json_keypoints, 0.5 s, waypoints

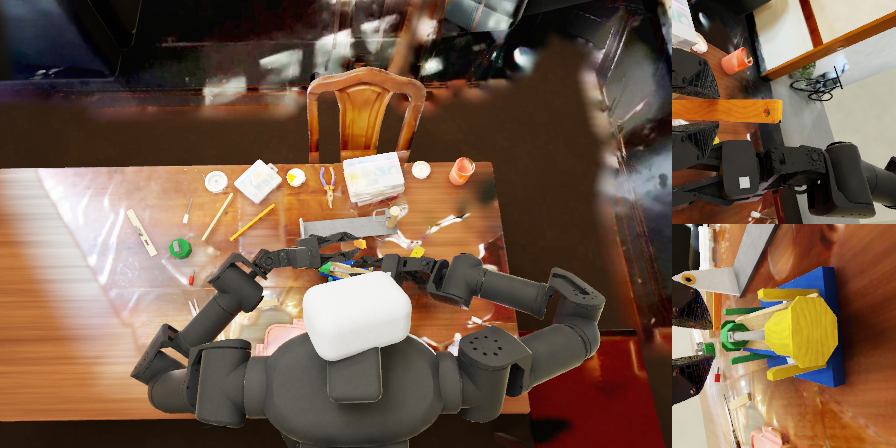R 304 -29 114, 15 80 -58, -96 26 11, 22. L 341 -33 264, 22 -93 -28, -93 -12 -34, 20. Camera 28 25 1325, 33 0 -94, -2 -100 0
{"right": {"points": [286.1, -124.7, 184.0, 324.2, -34.5, 111.5, 283.5, -23.4, 116.3]}, "left": {"points": [314.6, 79.1, 297.0, 322.6, -35.6, 257.2, 360.3, -30.6, 270.8]}}

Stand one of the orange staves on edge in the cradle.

{"right": {"points": [286.1, -124.5, 184.1, 324.6, -34.4, 111.6, 283.1, -23.1, 116.4]}, "left": {"points": [332.8, 86.6, 285.4, 384.8, -21.8, 279.3, 401.7, -11.7, 275.5]}}
